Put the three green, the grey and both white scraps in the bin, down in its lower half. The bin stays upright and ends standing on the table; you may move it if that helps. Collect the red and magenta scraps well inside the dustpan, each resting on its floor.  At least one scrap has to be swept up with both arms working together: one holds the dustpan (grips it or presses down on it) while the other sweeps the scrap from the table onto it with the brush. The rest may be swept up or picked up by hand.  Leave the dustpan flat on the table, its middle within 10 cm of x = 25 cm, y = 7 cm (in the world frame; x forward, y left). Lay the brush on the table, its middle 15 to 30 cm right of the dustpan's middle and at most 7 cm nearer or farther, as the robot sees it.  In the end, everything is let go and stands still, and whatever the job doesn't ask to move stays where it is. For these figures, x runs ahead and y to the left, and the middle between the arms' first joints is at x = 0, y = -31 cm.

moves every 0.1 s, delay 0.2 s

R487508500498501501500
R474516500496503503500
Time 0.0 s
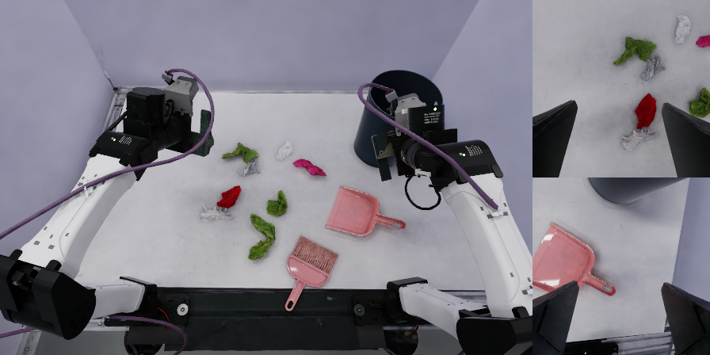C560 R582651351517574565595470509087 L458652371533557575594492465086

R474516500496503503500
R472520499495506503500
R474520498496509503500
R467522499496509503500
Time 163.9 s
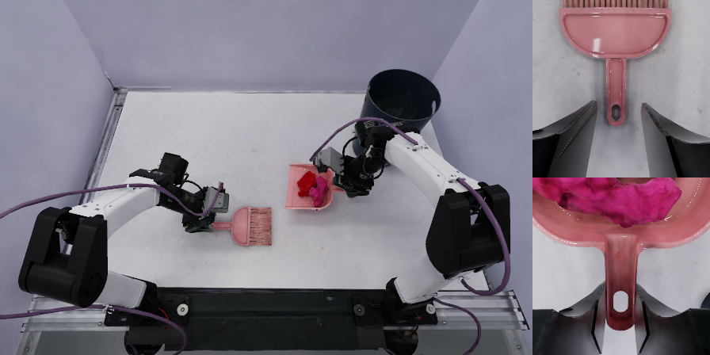C560 R557691351466594503514502599025 L465699334569573498501496400045

R454507498505502523490 L491460517499483498500
R453502501506502523490 L495469516498483498500
R449497504507502524490 L495474518497481499500
R446495506508502524490 L494475522498480499500
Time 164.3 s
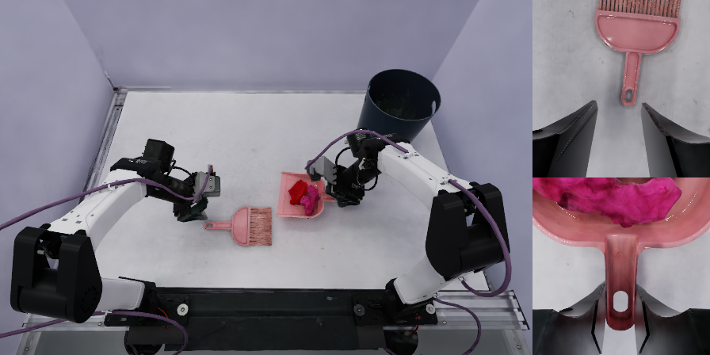C560 R549698346456590501514506599025 L463688338570571508513498401045

R442496504508502525490 L493473525500479500500
R455492505507502520490 L493478523502483501500
R454489507507502518490 L492478526504483501524
R452486509507503517490 L492477528504482502524
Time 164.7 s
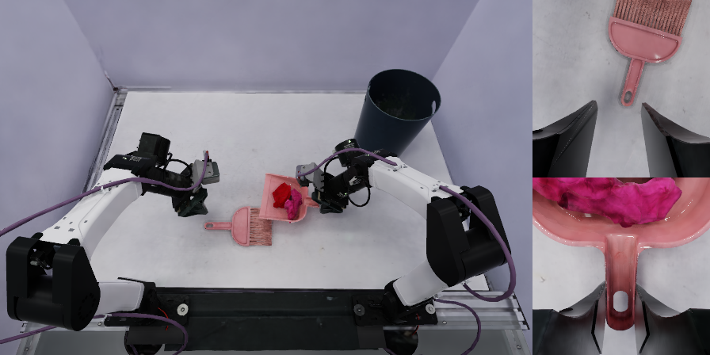C560 R536702344443582503514506599025 L463683341570570515528492404045

R445488504507502517490 L492474532504480502517
R454489503505502515490 L493475530505483502500
R454488504504502512490 L493475530506482501500
R453487505504503510490 L492475530506481502500
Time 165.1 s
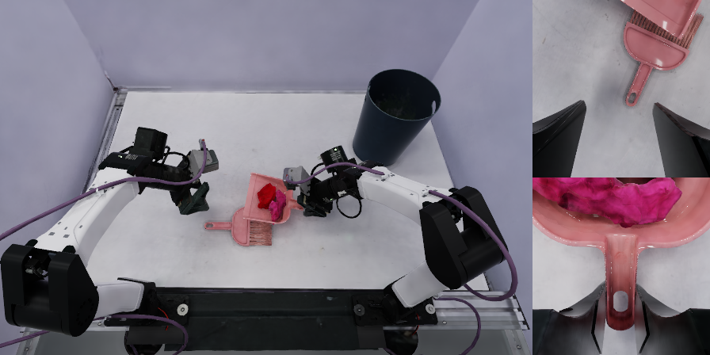C560 R524702343437577506514504599025 L462678345567571524541491409068

R447489503504502508490 L492471533506480502500
R457491505504503506490 L494472531507483502500
R458491510504504505490 L495472531507483501500
R455487514505505505490 L494474530507482502500
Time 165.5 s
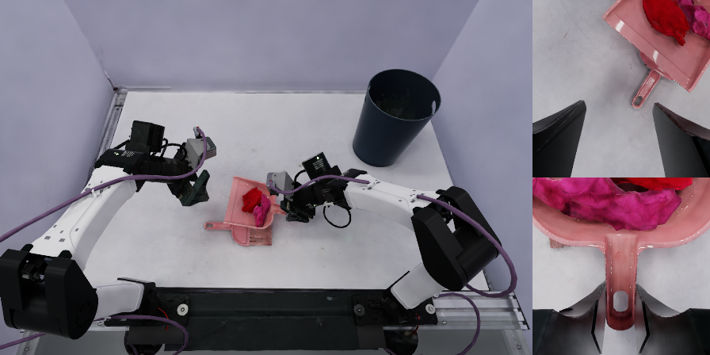C560 R512703338434575504512506599025 L461674349562571533555492417068

R446485514506505505490 L494471532507480502500
R453485513506504505490 L494472530508483502500
R454486512506505505490 L494471531508482501500
R454486512505505505490 L493472531507481501500
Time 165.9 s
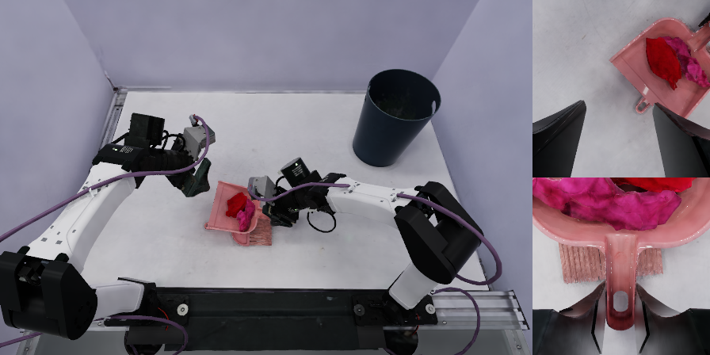C560 R501703336435576504513506599025 L461670353556571542566492425068

R446486511505505505490 L493469533507479502500
R453486511505504506490 L494471531508483502500
R453486511505505506490 L494474531507482502500
R453486510505505506490 L492477531505481502500
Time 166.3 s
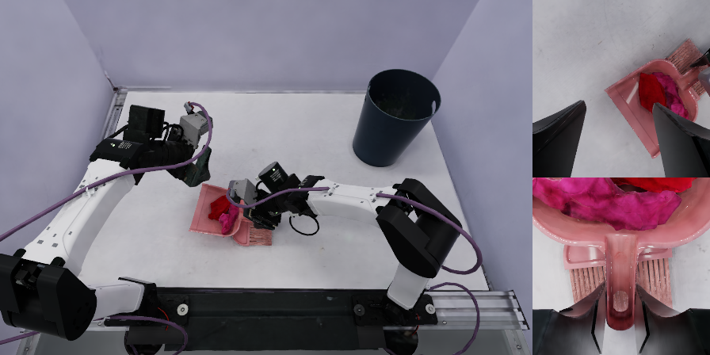C560 R489703335436577505514505599025 L460664357550570551575494435068

R445486509505505506490 L492474534505479502500
R453486508505504506490 L493476530506482502500
R454486507504504505490 L492477528505481502500
R453486508504504505490 L491478527504480502500
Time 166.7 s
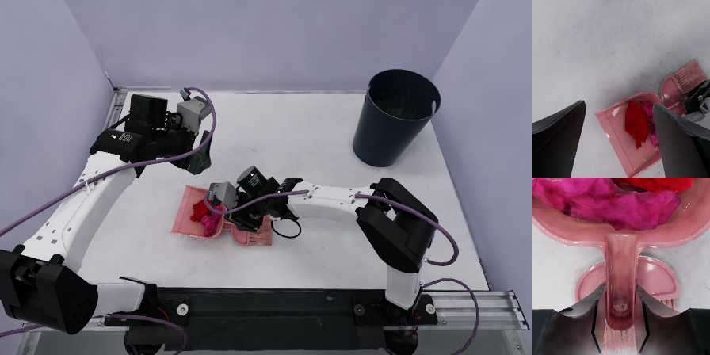C560 R478704333436577506515504599025 L460659363542570558584495446068

R446487507504504505490 L491474530504478502500
R456489504503503504490 L491477526505482502500
R458491502502504503490 L490480523504482503500
R458492503502504502490 L490481522504482503500
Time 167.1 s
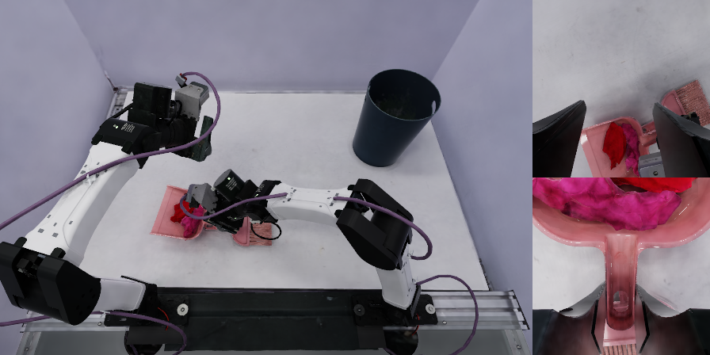C560 R465703332435576508515503599025 L460654368533569565591496458068

R452491504502505502490 L491480524504482503500
R459491503502504503490 L492482522504484502500
R469498505501503499490 L491486517504488502500
R478503509501503496490 L491490513503491502500
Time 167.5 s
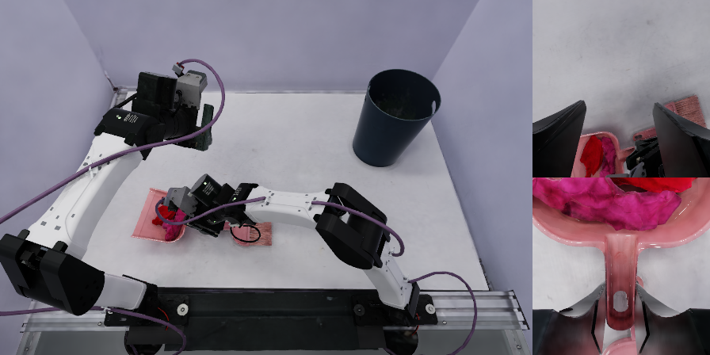C560 R453704331436576509516502599025 L459650371525569568595496469068

R479506513501504494490 L493491512503493503500
R483507511501503494490 L494491512504494503500
R487505507500503495490 L494490513504495503500
R489502505500502496490 L495491513504496502500
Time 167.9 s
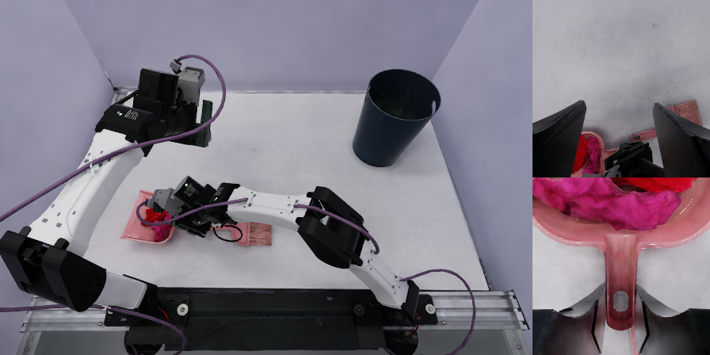C560 R447708332442581509517502598025 L459650371522569568596496473068

R490501506500502497490 L495491511504496502500
R492501505 L496495507503497501500
R494504505500502495490 L497497505
R496507504500502492490 L499497504
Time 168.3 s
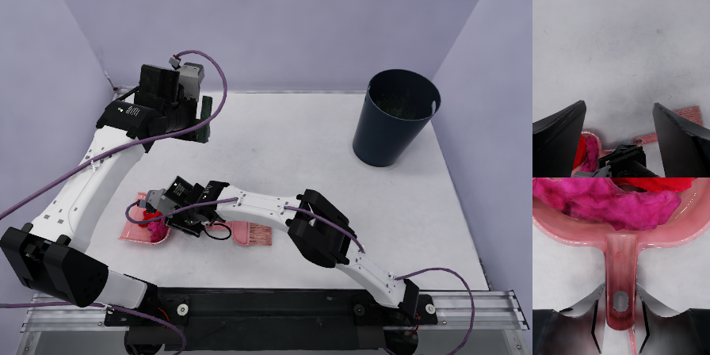C560 R445708333445583508517502598025 L457649374519569570597499476068

R495509504499502490490 L501497503
R500509502499502491490 L501497503
R505509501499501493490 L501497503
R508509500499501494490 L501498502
